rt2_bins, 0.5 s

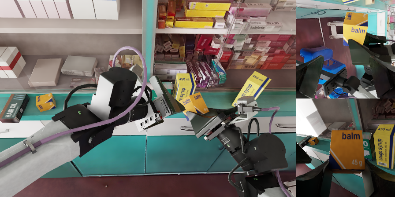R 313 -151 1132, 85 51 16, 53 -79 -31, 49. L 286 -62 1162, 53 -73 -43, -11 -56 82, 85. Camera -8 14 1591, 63 -4 -78, -2 -100 3

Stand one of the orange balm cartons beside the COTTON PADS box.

0 120 144 135 136 127 134 123 128 128 128 128 128 128 4
